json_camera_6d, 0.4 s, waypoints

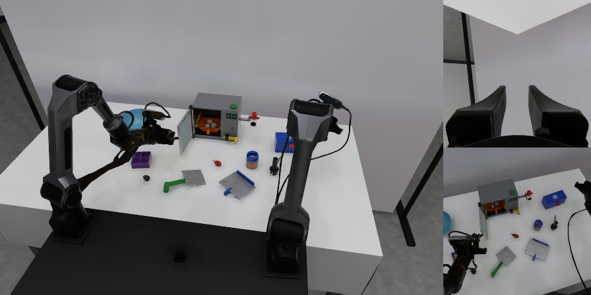R 397 -101 1180, 60 -9 79, -68 -58 45, 23. L -196 -54 1226, 51 -12 85, -82 -37 44, 15. Camera 888, 0 -76 -65
{"right": {"position": [0.397, -0.101, 1.180], "rotation": [-0.417, 0.813, 0.407, -0.679, -0.576, 0.455], "gripper": 0.023}, "left": {"position": [-0.196, -0.054, 1.226], "rotation": [-0.261, 0.920, 0.292, -0.817, -0.371, 0.441], "gripper": 0.015}}

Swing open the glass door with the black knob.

{"right": {"position": [0.397, -0.101, 1.180], "rotation": [-0.417, 0.813, 0.407, -0.679, -0.576, 0.455], "gripper": 0.024}, "left": {"position": [-0.236, -0.074, 1.251], "rotation": [-0.265, 0.920, 0.290, -0.821, -0.372, 0.432], "gripper": 0.011}}
